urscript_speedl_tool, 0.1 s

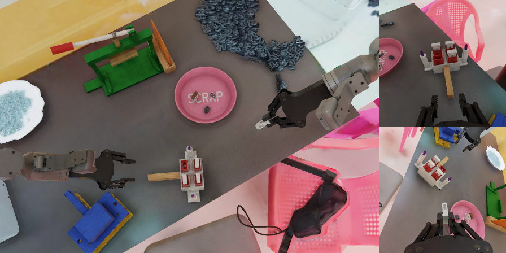R 134 678 240, -80 54 -28, -57 -52 63, 9. L -184 754 147, 86 52 4, 2 5 -100, 36. Camera 855, -5 95 32, 100 6 0

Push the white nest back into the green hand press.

speedl(in_tool([0.048, 0.033, 0.070, 0.54, -0.18, -0.43]), a=5) # right
rq_move(255) # right
speedl(in_tool([0.004, 0.009, -0.002, 0.01, 0.06, -0.09]), a=5) # left
rq_move(128) # left
